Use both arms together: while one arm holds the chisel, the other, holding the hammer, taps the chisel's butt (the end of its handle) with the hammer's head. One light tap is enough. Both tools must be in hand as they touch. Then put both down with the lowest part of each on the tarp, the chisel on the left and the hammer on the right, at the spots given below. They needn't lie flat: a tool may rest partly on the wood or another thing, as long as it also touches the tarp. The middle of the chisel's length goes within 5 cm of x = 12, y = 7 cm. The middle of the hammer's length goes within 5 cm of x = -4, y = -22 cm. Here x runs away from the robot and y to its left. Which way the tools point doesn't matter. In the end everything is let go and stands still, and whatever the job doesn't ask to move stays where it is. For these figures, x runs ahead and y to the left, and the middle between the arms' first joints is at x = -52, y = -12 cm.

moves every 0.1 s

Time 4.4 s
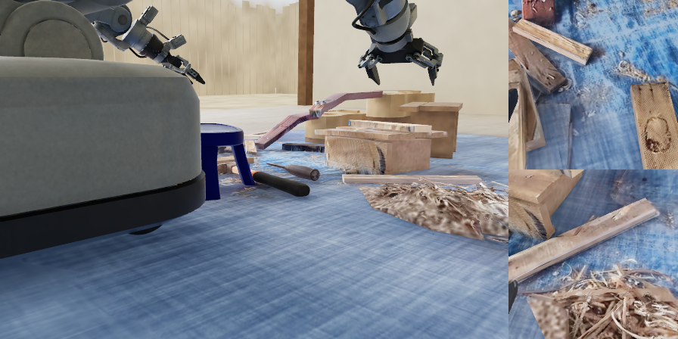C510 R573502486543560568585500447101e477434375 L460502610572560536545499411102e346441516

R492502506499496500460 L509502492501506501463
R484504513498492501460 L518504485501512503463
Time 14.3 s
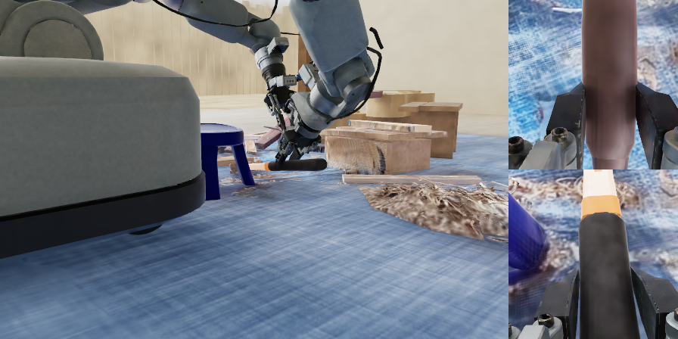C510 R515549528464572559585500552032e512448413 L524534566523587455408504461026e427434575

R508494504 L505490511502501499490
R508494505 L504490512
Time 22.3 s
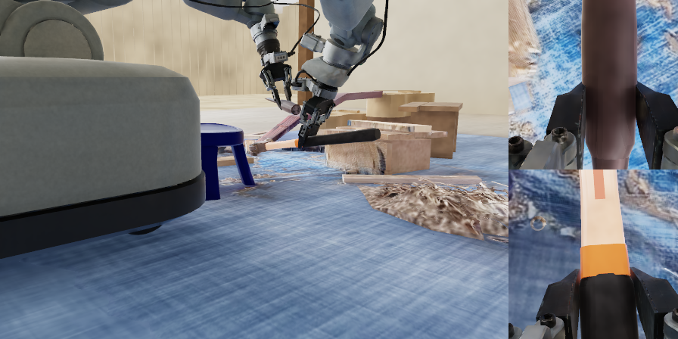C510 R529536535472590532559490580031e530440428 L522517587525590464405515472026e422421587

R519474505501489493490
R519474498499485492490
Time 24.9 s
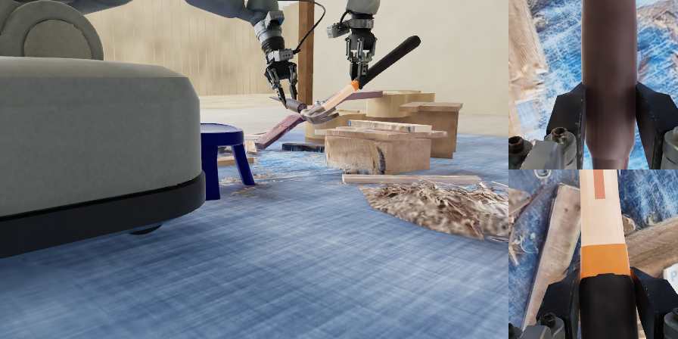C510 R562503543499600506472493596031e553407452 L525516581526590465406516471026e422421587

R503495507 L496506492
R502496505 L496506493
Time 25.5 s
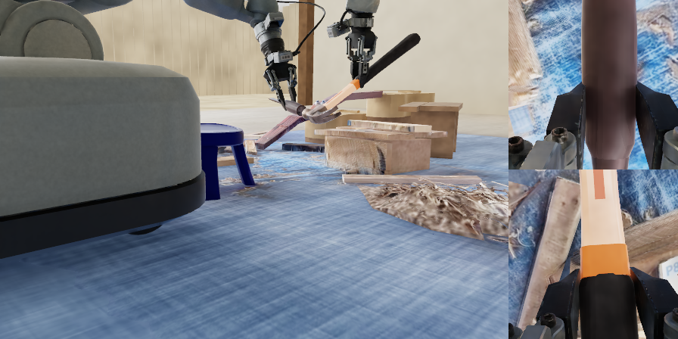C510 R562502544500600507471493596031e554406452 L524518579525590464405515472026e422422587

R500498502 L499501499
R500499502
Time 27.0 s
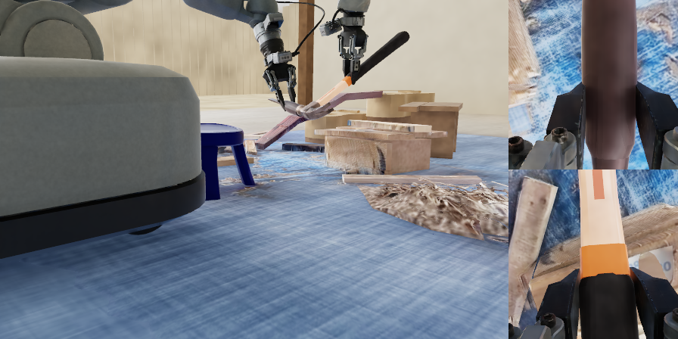C510 R560500554500600508471492596031e552403462 L524518579525590464405515471026e422422587

R504502485 L501500498
R502504486e506492490
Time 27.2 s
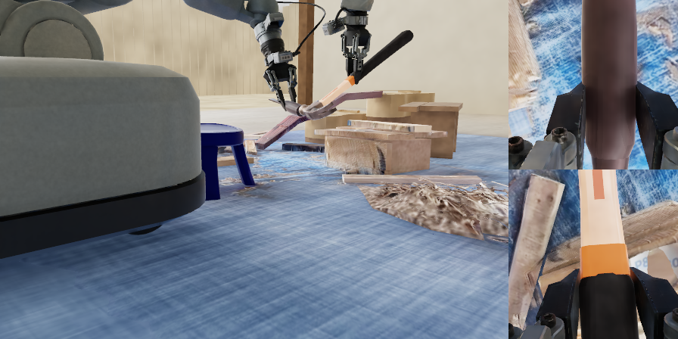C510 R561500552500600508472492596031e553402460 L524518578525590464405515472026e422422587

R500504488e505490493
R502502489
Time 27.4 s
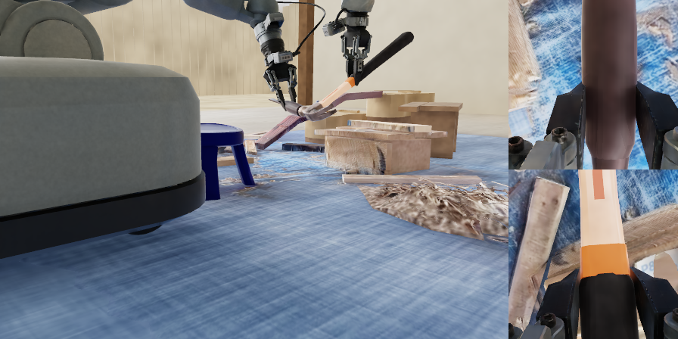C510 R561501550500600508471492596031e554401458 L524518578525590464405515472026e422422586

R503501490
R502502490
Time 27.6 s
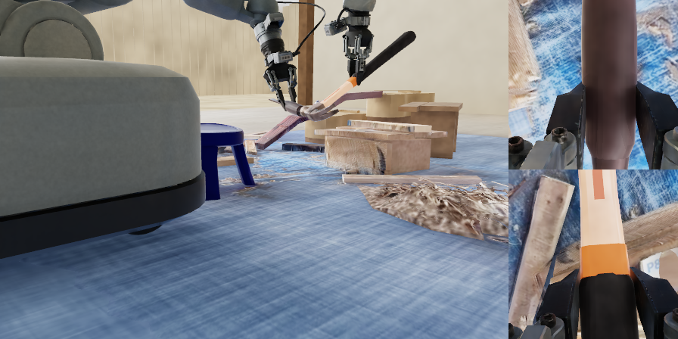C510 R562501549500600508471492596031e555400457 L524518578525590464405515472026e422422587

R502502490
R501503492
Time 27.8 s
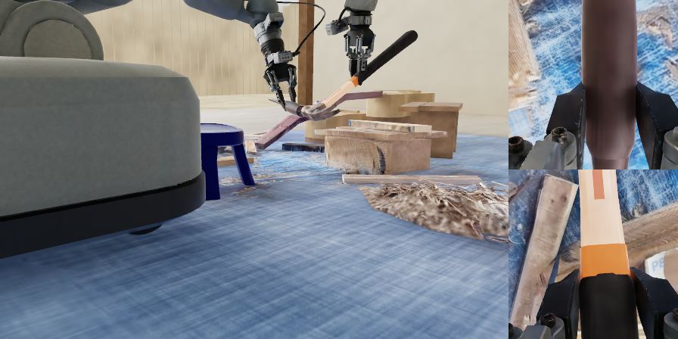C510 R562501547500600508472492596031e555400456 L524518578525590464405515472026e422422587

R499503495
R498503497e501495501
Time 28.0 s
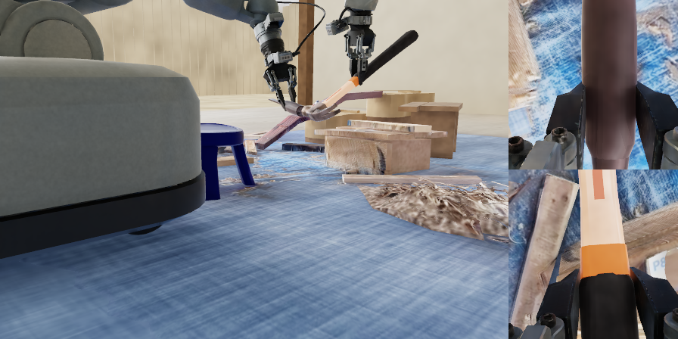C510 R562501547500600508471492596031e555400456 L524518578525590464405515472026e422422587

R499503497e501495501
R501501497
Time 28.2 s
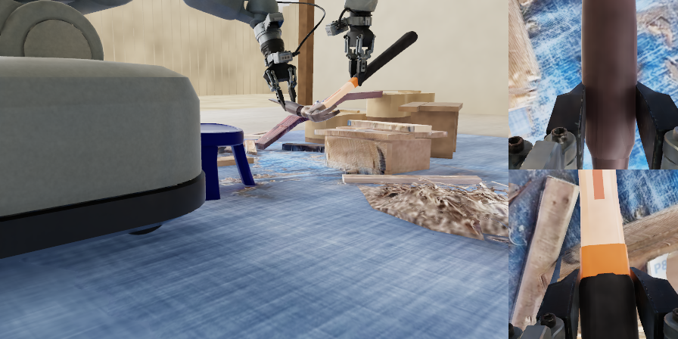C510 R562501547500600508471492595031e555399456 L524518578525590464405515472026e422422587

R500501498
R499501498
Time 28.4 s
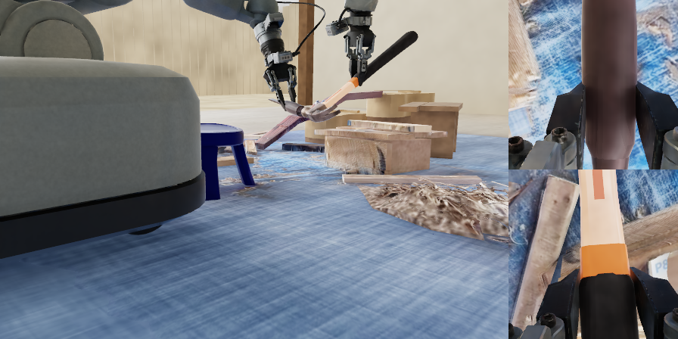C510 R562501547500600508471493595031e555399456 L524518578525590464405515472026e422422587

hold
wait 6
R496500496501505503490 L496499506499494500490
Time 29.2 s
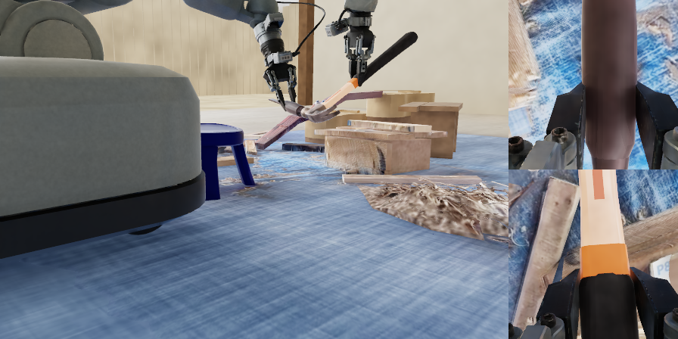C510 R562501546499600508473492596031e556399455 L524518579525590464406515470026e421422587

R491500492502510505490 L492499511498487500490
R486503488502513506490 L488499516498483499490
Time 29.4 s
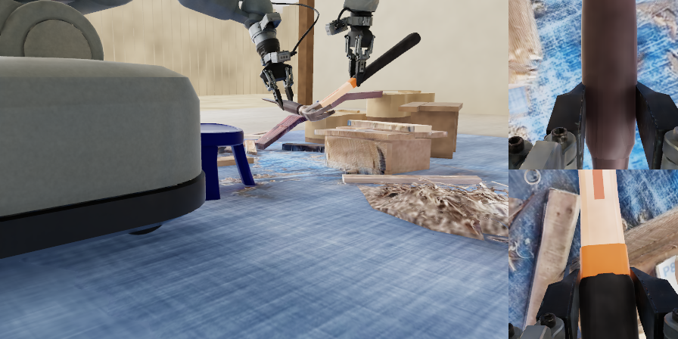C510 R560502544496600509481490598031e556399452 L522518583529590467410515460026e417422588

R481505488503514506490 L488499515497482499490
R479508489503514507490 L491498517497481499490
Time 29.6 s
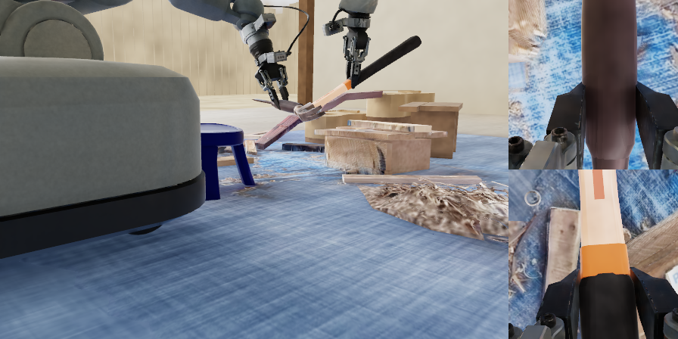C510 R557503541493599512492488599031e556401447 L520517588534589470416514447026e411423588

R479510490503514507490 L494498518497481499490
R480513494503514507490 L498498518497481498490
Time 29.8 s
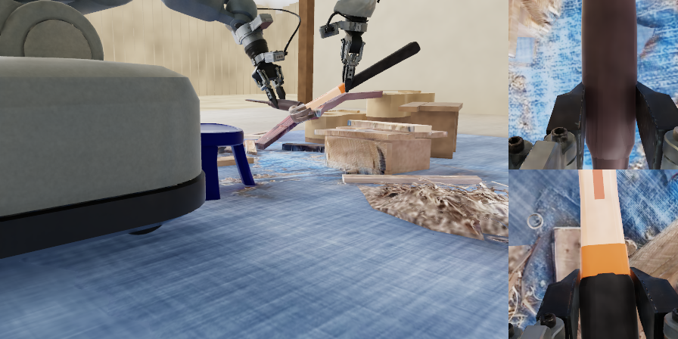C510 R553505539490598515504486599031e556403443 L519517592539588473425514436026e407424588

R481515495503514507490 L500499520498481498490
R483517497503514507490 L502501520498481499490
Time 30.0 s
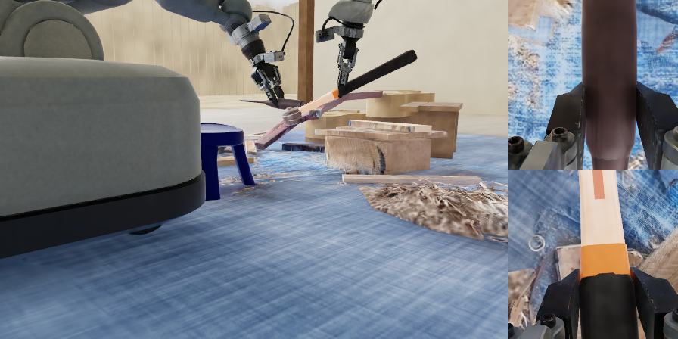C510 R550508539487598518514484598031e555406440 L519517597544587479435514426026e404425587

R484518498503514507490 L504501519497481499490
R485519500503514507490 L507503519497480499490
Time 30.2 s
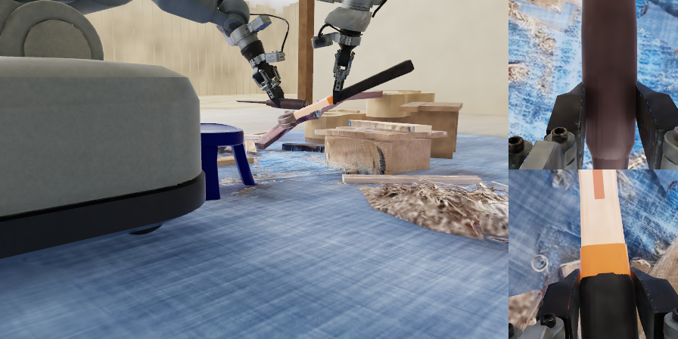C510 R547511538485597520523483596031e554408439 L520517601546587482443514419026e403426587

R487519500503514507490 L508506520497480499490
R489520501503515507490 L509510517497481499490
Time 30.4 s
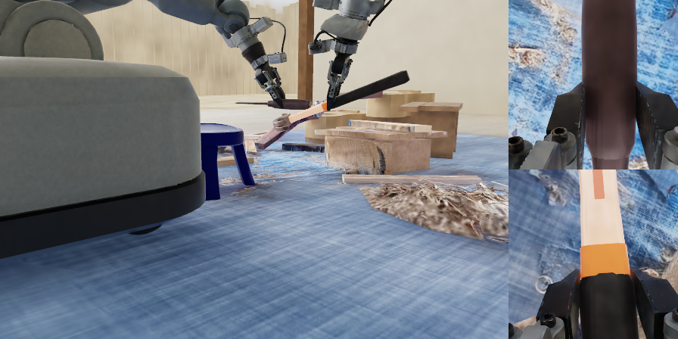C510 R544516538482595525536482592031e552411436 L522518606550586489459513410026e403428585

R491521501502515507490 L509512518497480499490
R492522501502515507490 L510514515497480499490
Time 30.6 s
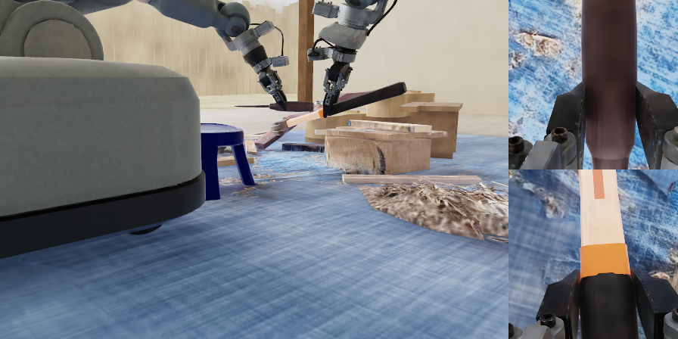C510 R543520538481594529546483587031e551415434 L525520611552586495472512405026e405431582

R492522503503515507490 L510516514497480499490
R491522504503515508490 L509519512497481499490
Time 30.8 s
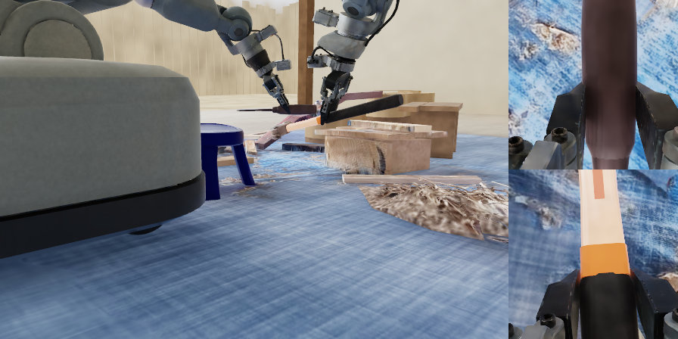C510 R542523539480593532554483583031e549417433 L527522613553585500483511402026e406434580

R492523503503515508490 L508520511497480499490
R494523503503515507490 L506522509497480500490
